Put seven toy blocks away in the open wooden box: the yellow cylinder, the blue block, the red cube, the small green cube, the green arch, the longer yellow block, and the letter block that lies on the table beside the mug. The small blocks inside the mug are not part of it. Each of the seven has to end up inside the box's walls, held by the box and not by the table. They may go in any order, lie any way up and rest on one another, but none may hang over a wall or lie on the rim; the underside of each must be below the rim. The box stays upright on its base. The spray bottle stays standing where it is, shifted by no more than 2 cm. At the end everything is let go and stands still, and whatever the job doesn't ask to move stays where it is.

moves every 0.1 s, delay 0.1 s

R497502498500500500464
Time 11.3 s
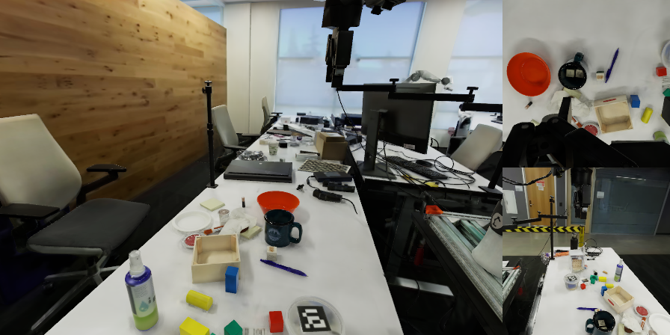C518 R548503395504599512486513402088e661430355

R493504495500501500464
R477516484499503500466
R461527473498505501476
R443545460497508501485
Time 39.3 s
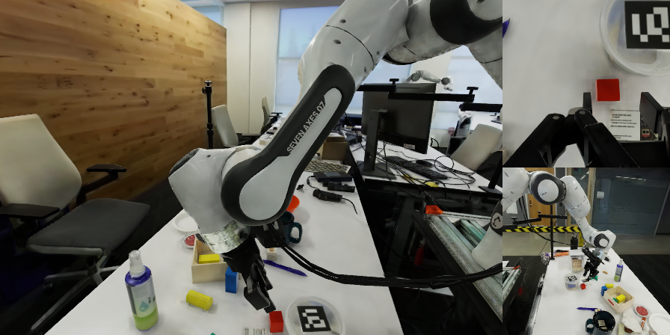C518 R513610349546589502504500400052e575475362

hold
R500507500500499500500
R500514500500498500500
R501525500500497500500
R501534501500496500500
R502538502500496501500
R502539503500496502500
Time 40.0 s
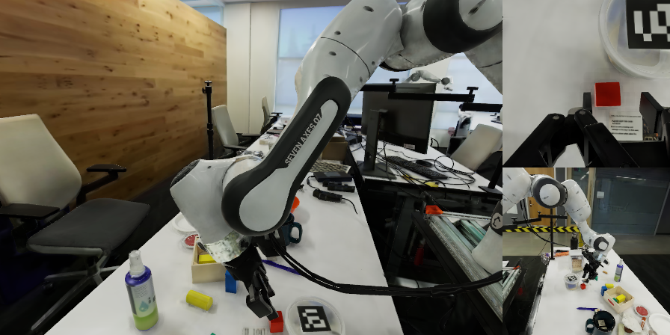C518 R515615348548588501504499400052e573478362

R501533504501496502500
R501525506502495503500
R499515508502495503500
R497508509502495503500
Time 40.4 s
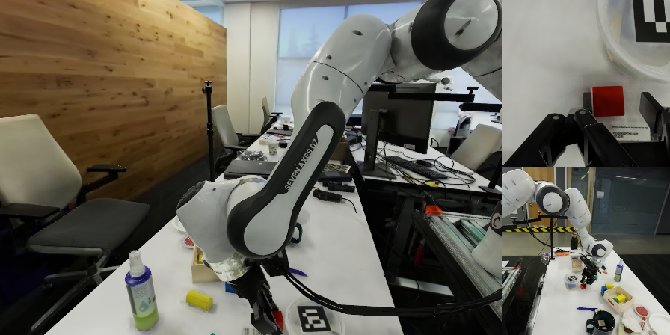C518 R517625347549587500503498400052e571483363

R496503509502495503460
R496502509503495503460
R496502509503495503460
R496502509503495503460
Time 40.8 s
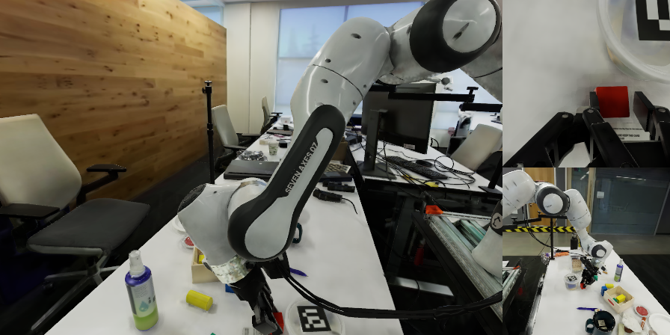C518 R518626347549587499503498400040e571484363

R496502509503495503469
R496502509503495503470
R497502508502496503470
R498502507502497502490
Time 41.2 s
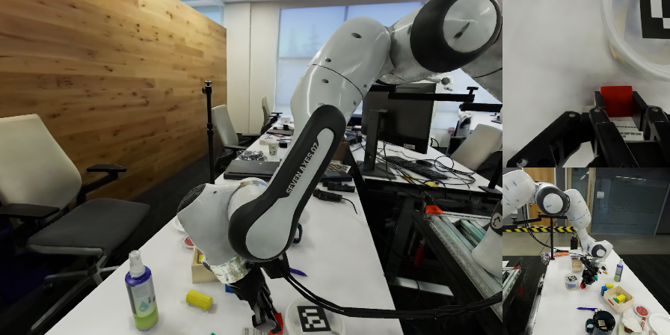C518 R517626347548588501505499400030e571484363

R499502506501498502490
R499502506502498502490
R499502506502498502490
R497489506502498502490
R495475506502498502490
R499458507501500501490
R505444508501501501490
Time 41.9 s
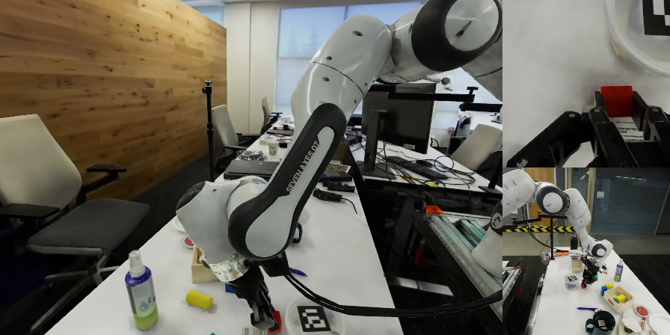C518 R515624348547588502506499400030e572482362

R503434515501511499490
R500429522500521499490
R485441531499535498490
R473456538499545498490
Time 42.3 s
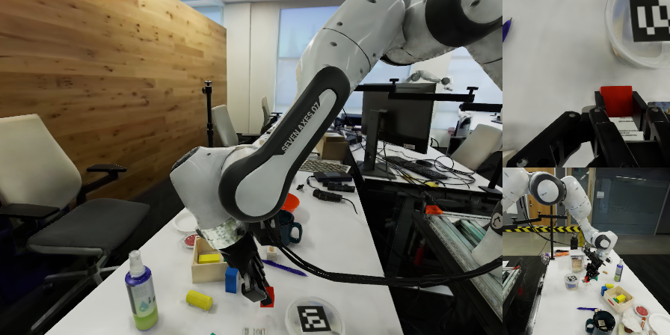C518 R512610351545589500499501400030e575475363

R464474541499551498490
R458488540499553498490
R457497538498554498490
R455502536498554497490
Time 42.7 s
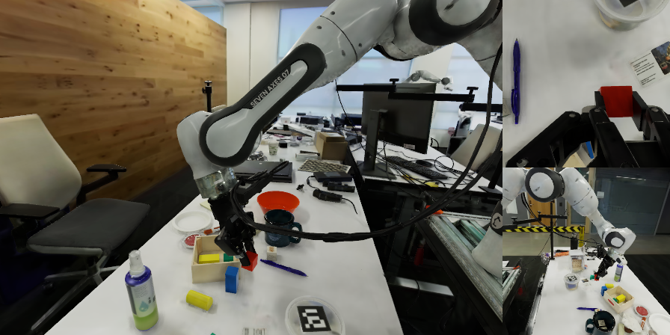C518 R500598367538590477448500415030e577473373

R454505536497554497490
R452506537497554498490
R453515534498549499490
R456523531498544499490
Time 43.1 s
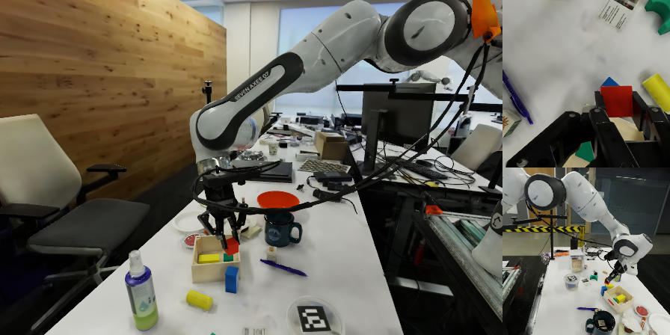C518 R488599381521589460412500453030e576480381

R467525520498532499490
R475523511498522499490
R483515503499513499490
R488507499499508500490
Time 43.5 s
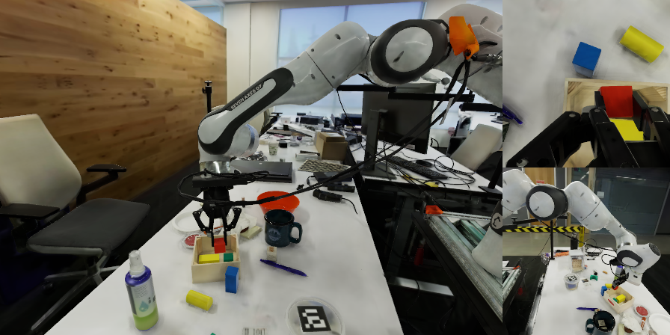C518 R480606388509589455402501481030e575486385

R491501498499506500490
R493499497498505500490
R494498496498504500490
R495499496498504500490
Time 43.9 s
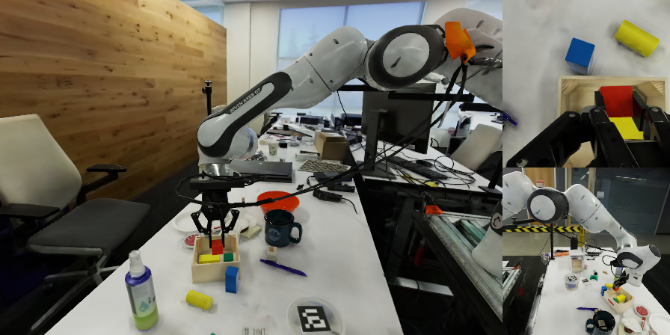C518 R479607389508589455401501484030e574488385

R495500496498503500490
R495500496498503500490
R496500496498503500490
R496500496498503499490
R496500496498503499490
R496500496498503499490
R497500496498503499490
R497500496498503499490
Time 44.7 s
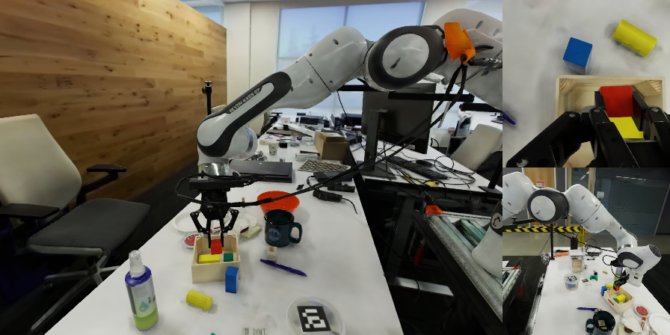C518 R478607389507589455401500484030e574489385

R498500496498503499490
R498499496499503499490
R499499497
R499499497
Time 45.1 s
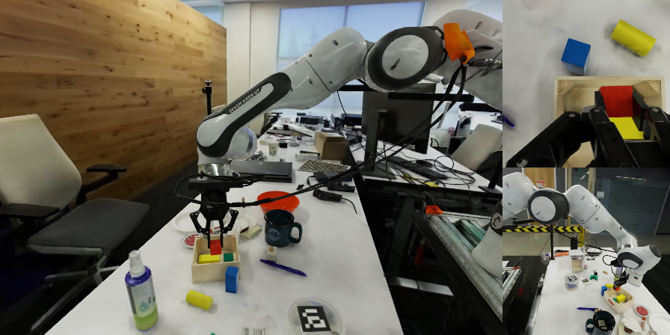C518 R478607388507589455401500485030e574489385

R499499497
R499499498
R499499498
hold
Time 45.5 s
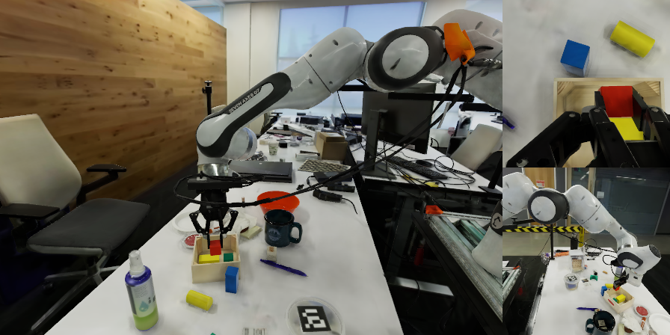C518 R478607388507589455401501486030e574489385

hold
hold
hold
hold
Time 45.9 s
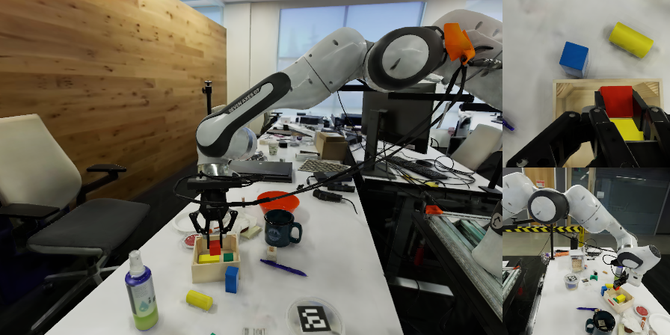C518 R478607388507589454401501487030e574489385

hold
hold
R498506500
R496512500499499500490
R495521500
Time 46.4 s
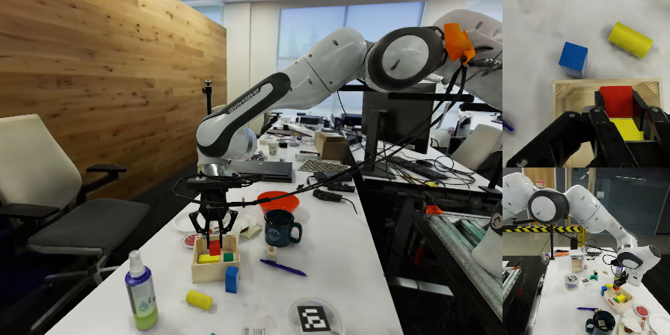C518 R478607388506589454401501488030e574489385

R495529500
R496533500
R497535500
R497533501
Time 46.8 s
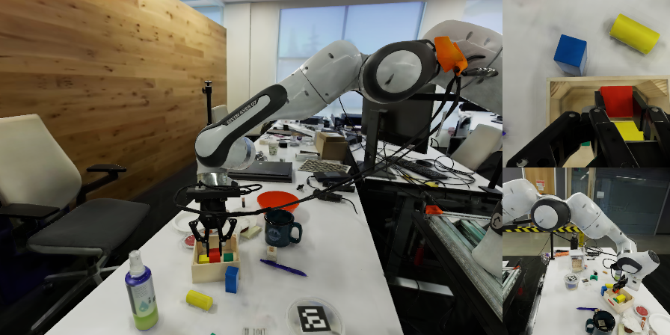C518 R477614387507588454401502488030e572496385

R496530501
R496523502
R496518502501498503490
R497511502501498503490
